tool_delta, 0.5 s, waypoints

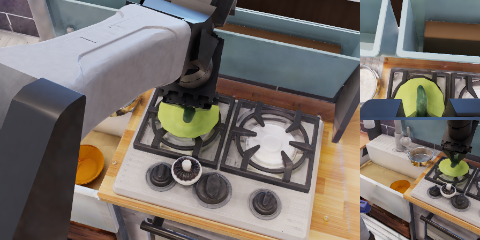R 15 539 391, 10 86 51, 98 0 -20, 15. Camera 628, 0 83 56, 100 0 0

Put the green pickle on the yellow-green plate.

R493497513500500500495
